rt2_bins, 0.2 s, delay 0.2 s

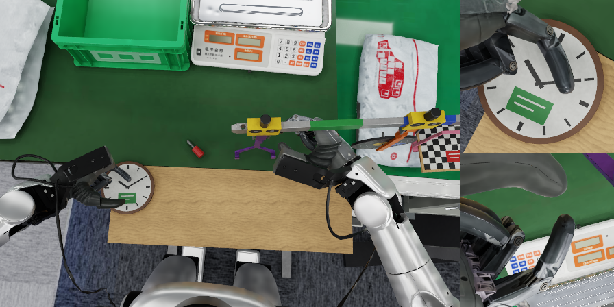R 396 -106 205, 1 76 -65, 100 3 5, 18, tips 65 141 101, 66 139 130, 26 100 80, 22 99 84, 8 124 87. L 279 226 74, -25 -82 -52, -83 -10 55, 54, tips 45 -121 127, 25 -152 150, -11 -109 87, -17 -112 85, -26 -133 88. Camera 209 -22 908, 20 2 -98, 9 -100 0

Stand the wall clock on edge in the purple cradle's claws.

0 128 128 128 128 128 128 201 128 128 128 128 128 128 128 128 128 128 128 128 128 128 128 127 135 128 116 144 149 142 128 127 127 128 129 128 128 128 128 128 128 128 128 128 128
